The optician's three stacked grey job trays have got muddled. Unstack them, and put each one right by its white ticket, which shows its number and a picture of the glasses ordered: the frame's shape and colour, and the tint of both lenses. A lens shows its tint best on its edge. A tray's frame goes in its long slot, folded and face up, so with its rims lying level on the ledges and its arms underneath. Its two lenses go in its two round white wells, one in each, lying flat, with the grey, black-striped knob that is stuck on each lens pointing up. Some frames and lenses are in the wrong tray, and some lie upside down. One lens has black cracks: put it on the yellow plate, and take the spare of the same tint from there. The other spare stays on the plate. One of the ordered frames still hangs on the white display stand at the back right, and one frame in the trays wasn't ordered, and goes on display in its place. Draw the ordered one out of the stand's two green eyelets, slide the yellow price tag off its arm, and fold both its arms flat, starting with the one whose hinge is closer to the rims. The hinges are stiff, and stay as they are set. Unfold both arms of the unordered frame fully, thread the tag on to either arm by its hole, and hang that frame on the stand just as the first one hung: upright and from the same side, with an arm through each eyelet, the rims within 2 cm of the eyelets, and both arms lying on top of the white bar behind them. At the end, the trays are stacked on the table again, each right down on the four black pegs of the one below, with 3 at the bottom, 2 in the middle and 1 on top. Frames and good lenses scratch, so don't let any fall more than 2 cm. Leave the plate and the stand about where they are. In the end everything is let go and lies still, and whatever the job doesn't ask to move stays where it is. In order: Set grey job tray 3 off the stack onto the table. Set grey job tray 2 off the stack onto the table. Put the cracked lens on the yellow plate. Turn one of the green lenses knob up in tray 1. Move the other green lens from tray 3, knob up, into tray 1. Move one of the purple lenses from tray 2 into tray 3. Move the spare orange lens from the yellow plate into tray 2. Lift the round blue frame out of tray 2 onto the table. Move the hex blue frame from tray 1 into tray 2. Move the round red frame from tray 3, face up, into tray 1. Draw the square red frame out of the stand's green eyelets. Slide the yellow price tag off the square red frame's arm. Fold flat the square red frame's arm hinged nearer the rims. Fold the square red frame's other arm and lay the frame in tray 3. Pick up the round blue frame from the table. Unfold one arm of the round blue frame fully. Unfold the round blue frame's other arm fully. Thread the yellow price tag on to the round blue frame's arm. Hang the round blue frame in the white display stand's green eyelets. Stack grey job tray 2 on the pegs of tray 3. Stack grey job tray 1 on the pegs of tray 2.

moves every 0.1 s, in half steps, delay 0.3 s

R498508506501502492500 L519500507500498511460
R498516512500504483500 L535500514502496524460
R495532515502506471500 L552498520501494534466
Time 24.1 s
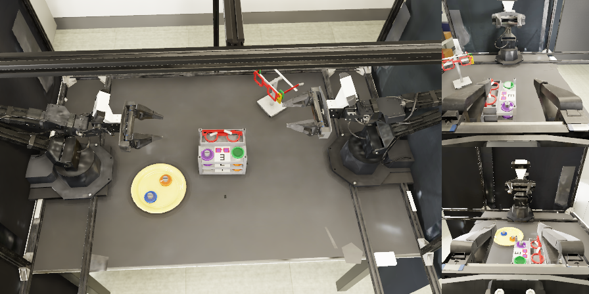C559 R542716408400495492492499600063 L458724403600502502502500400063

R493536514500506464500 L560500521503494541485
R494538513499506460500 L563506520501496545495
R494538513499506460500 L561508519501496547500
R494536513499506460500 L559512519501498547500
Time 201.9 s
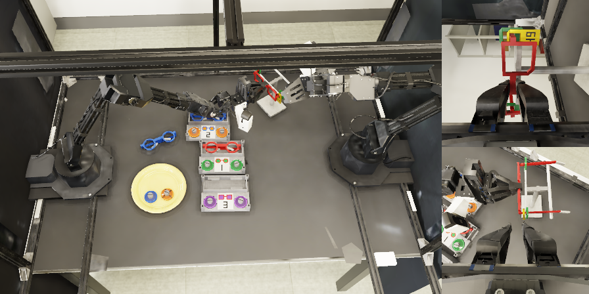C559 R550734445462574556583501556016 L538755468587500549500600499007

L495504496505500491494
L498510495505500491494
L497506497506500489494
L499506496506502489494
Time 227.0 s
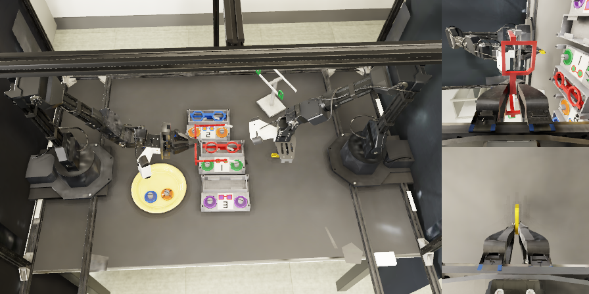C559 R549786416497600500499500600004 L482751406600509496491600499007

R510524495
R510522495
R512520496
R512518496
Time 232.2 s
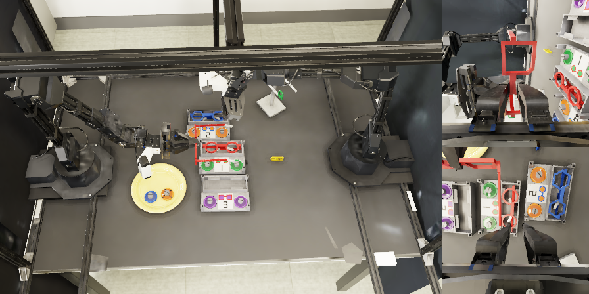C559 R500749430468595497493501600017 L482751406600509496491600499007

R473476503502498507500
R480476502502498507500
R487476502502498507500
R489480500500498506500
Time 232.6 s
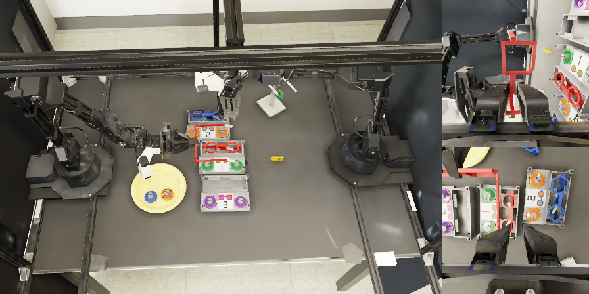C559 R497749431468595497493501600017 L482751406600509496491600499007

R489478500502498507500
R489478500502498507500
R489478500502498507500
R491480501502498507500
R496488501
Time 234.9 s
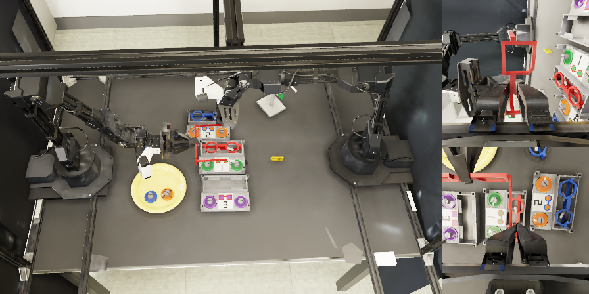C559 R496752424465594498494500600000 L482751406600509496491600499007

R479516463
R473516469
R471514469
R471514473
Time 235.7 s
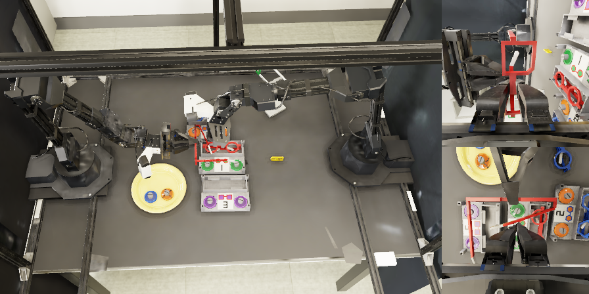C559 R488751409465593497494500600000 L482751406600509496491600499007

R487512494
R486512493
R489514496
R494514500
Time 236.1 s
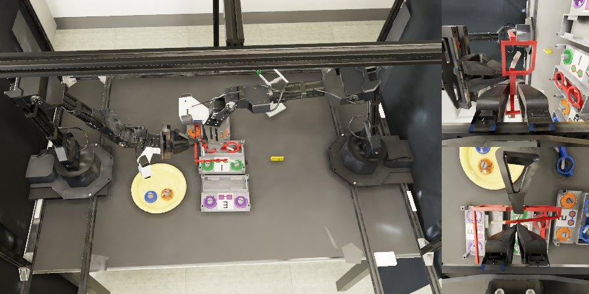C559 R486751407465594497494500600000 L482751406600509496491600499007

R497514508
R498514506
R498514506
R498514506
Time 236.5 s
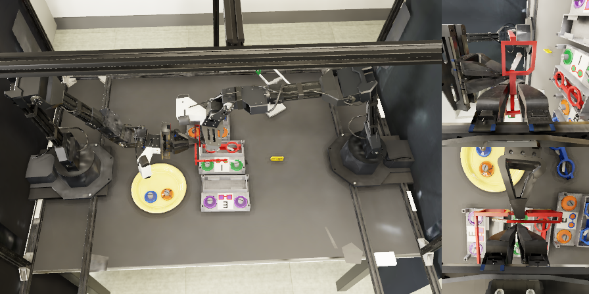C559 R484751406465594497494500600000 L482751406600509496491600499007

R498514506
R498512506
R498514506
R498510506
R499506504
R498502506
hold
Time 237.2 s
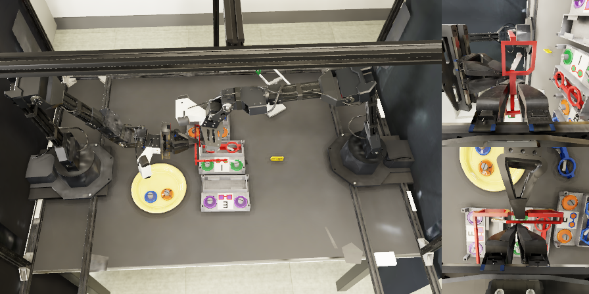C559 R484752406466594497494500600000 L482751406600509496491600499007

R499502504
R499502504
hold
R519488494
R542476483502504501500
R559472464
R568470445
R566478438
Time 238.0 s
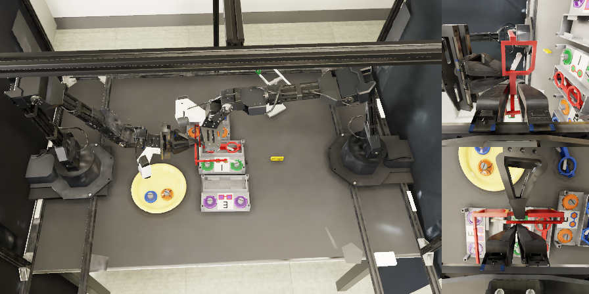C559 R485752406466594498495501600000 L482751406600509496491600499007

R560488432
R554498430
R546500434
R534522452
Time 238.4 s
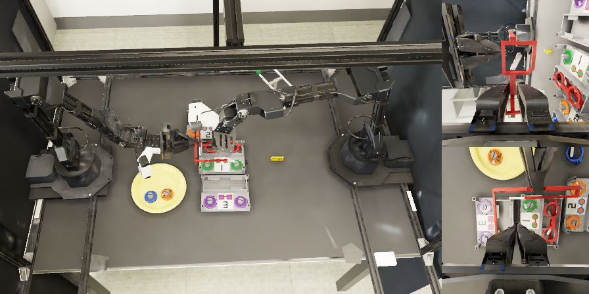C559 R494748399465594499497500600000 L482751406600509496491600499007

R522542474
R513538517
R508524551501502498500
R495516575
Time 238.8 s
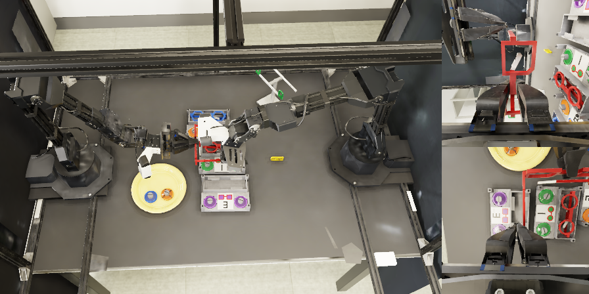C559 R499750389465594498496501600000 L482751406600509496491600499007

R482508583
R471504570
R466504556
R472502539
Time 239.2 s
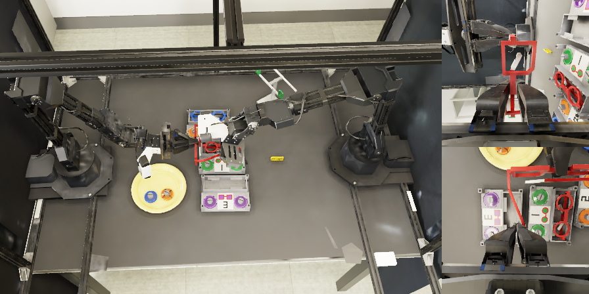C559 R498754396465594498497501600000 L482751406600509496491600498007

R474502525
R473498516
R478502514
R483502511
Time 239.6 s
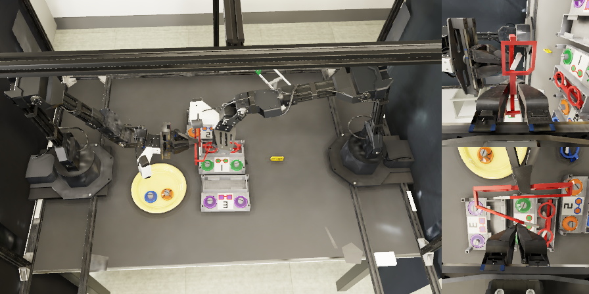C559 R492754405465594499498501600000 L482751406600509496491600498007

R491500507
R492500504
R490500503
R492498504
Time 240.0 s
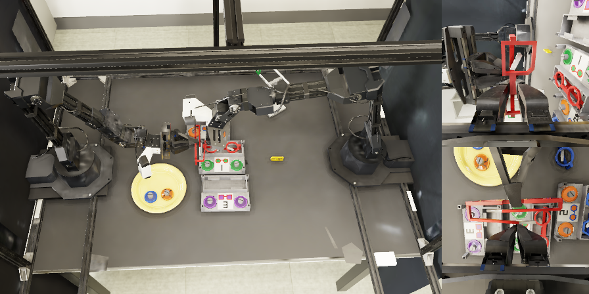C559 R488754408465594499498501600000 L482751406600509496491600499007

R497500497
R501500492500496500500
R498498493
R500500494
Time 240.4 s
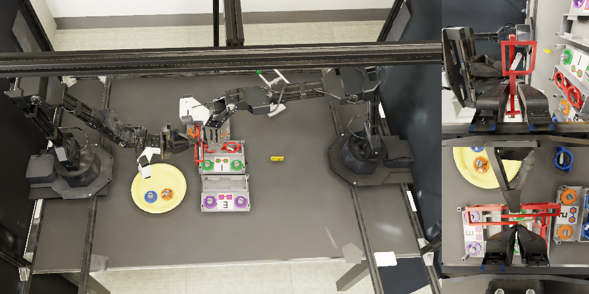C559 R487754408466594499498501600000 L482751406599509496491600499007

R499500496
R499500496
R500500494
R500500494
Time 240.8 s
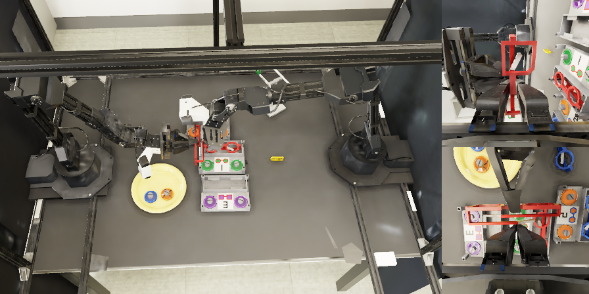C559 R487754408466594498497501600000 L482751406599509496491600499007

hold
R499500496
hold
R499500496
hold
R527488490 L505494493492500506494
R554476485500496500500 L509490486484500509494
R562470481 L510486482485500507494
R572470489 L512492483483500511494
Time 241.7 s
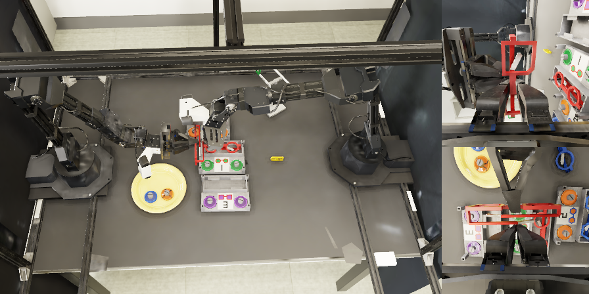C559 R487754408466594498497500600000 L482751406599510496490599498007

R580472496 L513498486480498514494
R590474502 L515498488477496517494
R563482501 L510498489485498512494
R565492502 L510498489485498512494
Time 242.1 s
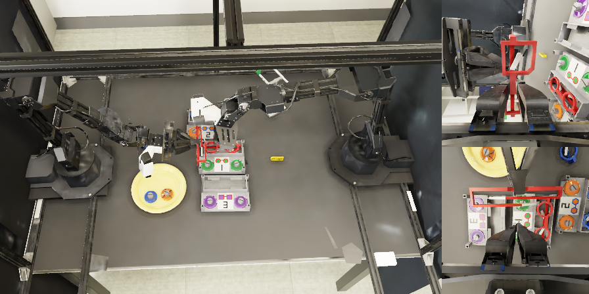C559 R496750406465594498495501600000 L483749404599515496484598487007

R577494504 L513498488482496515494
R592494504 L515500486479496518494
R566498504 L510498489485498512494
R566502504501500496500 L510500491487496512494
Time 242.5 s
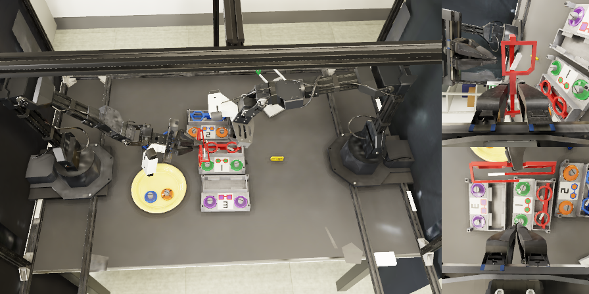C559 R507746406465593497494501600000 L485750403597524497476594475007

R577506504 L512500489485494514494
R592506504 L513500486480494516494
R564508503 L510498489485496512494
R566516504502500494500 L510502491487496512494
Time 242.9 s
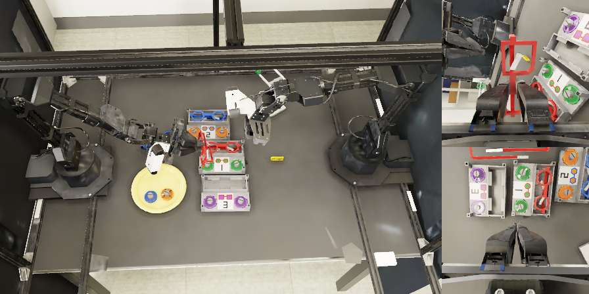C559 R518744407464593497494501600000 L487751402595532497469588464007

R578522506502500494500 L510508489484494516494
R591522506500500494500 L513512488482492521494
R564520505500500494500 L510510489488496515494
R564526505502500494500 L510508489488494515494
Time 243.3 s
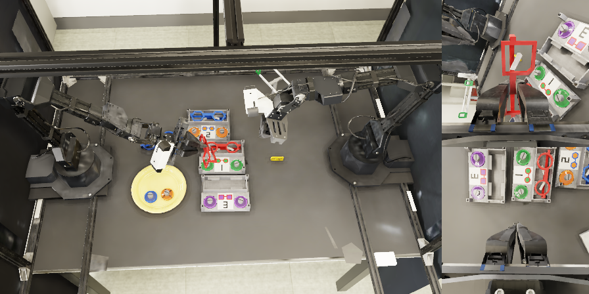C559 R530743407464593497494500600000 L488751401592540498464581454007

R576532507502500494500 L512506489486492516494
R588536508502500494500 L513506488481490519494
R562530505501500492500 L508506490487494512494
R562536505501500492500 L512506489486492516494
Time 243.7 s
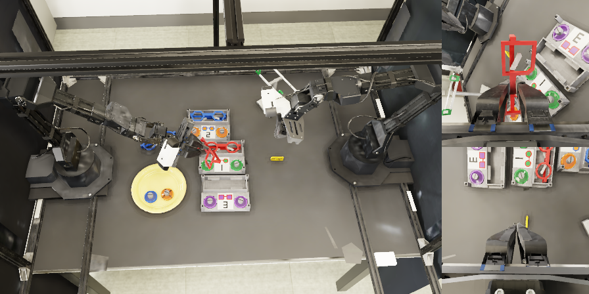C559 R541745408463593497493500600000 L490753401587549498459572444007

R574544507501500492500 L515510488479486524494
R560536504500500494500 L512504489485490520494
R530526504501500492500 L513506488486490521494
R508518507503502492500 L513512486485486524494
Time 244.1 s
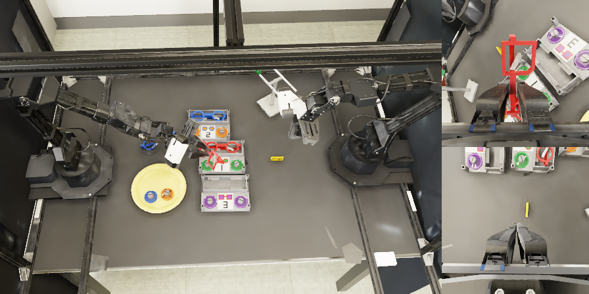C559 R552748409462593497493501600000 L492755400582557498456560433007

R506518506503502492500 L516512484481482529494
R505518504501502492500 L516514484481482531494
R505518504501502492500 L515516486481480531494
R507518505501502490500 L515516488481478531494
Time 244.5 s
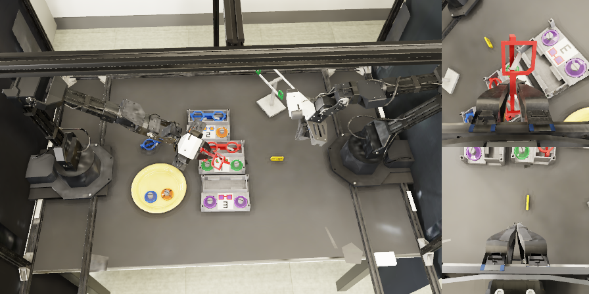C559 R556749409461592497493501600000 L494757398573569498456544422007

R507516505501502492500 L515516486482476532494
R508518503501502492500 L515514486482476532494
R505512504502502494500 L516516484484478533494
R505510504 L513516486484478533494
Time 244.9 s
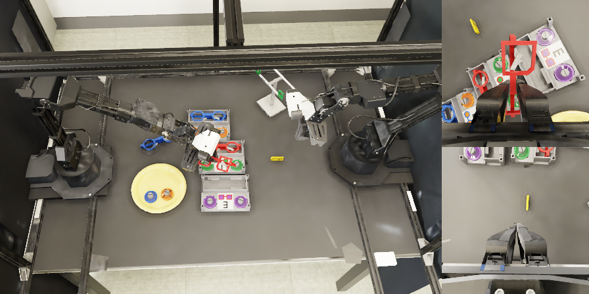C559 R556749409462592497493501600000 L496761397558581498462525411007

R504508501 L513516486486476533494
R502504501 L515514486489476532494
L515516486489476532494
L513516486491476533494
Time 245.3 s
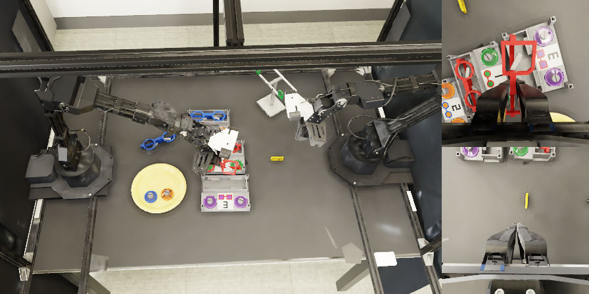C559 R556750410464593498494500600000 L499766395540591496475507404007

L508522488494478530494
L503524491495484526494
L499522491497488520494
L500508494498494512494
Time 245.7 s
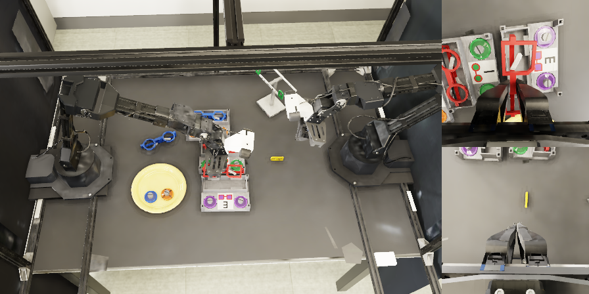C559 R556751410465594498494500600000 L501771394521598495492496400007

L503504497
L506502496
L507502498501500498494
L509504499
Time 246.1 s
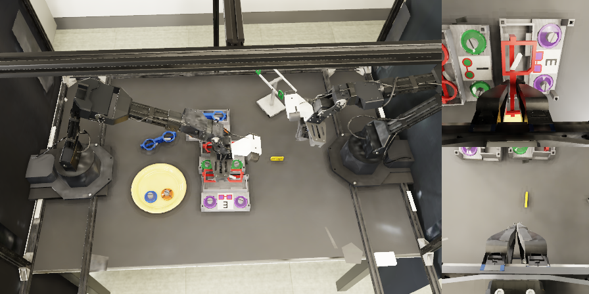C559 R556751410465594498494500600000 L501776392509599493501493400007

L510502497
L510504497
L507496498
L505490498
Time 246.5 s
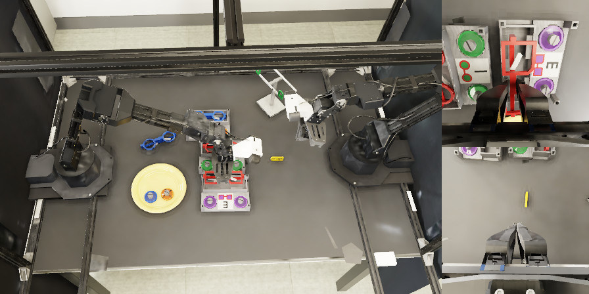C559 R556751410465594498494500600000 L501779392508599493502493400007

L505488498
L505488498
L505486498
L502488501
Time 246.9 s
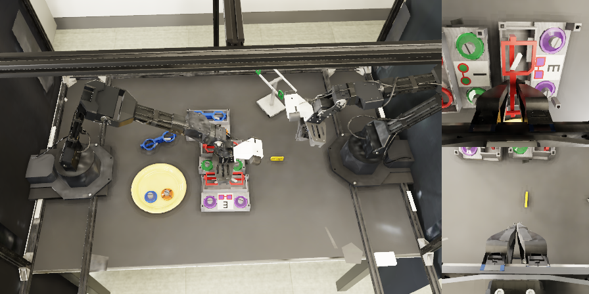C559 R556751410465594498494500600000 L502780392508599493502493400007

L500490500
L501490498
L501492498
L501494498
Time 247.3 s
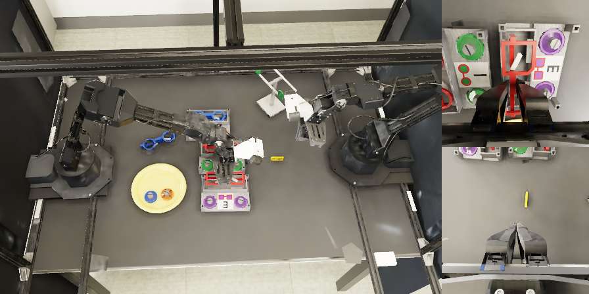C559 R556751410465594498494500600000 L502780392509599493502493400007

L501492498
L500496500
hold
hold
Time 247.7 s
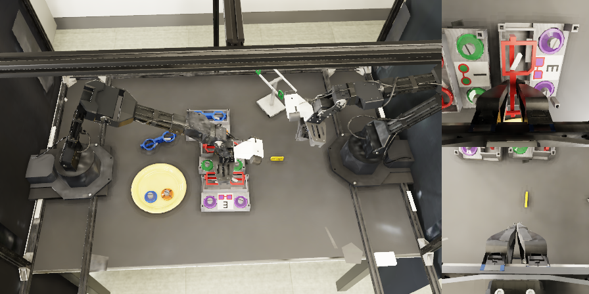C559 R556751410465594498494500600000 L502780392509599493502493400007

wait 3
L494506500499498504494
L489514500
L489520500500498506494
L489524500500498506494
L490526499
L491532501
L489538500
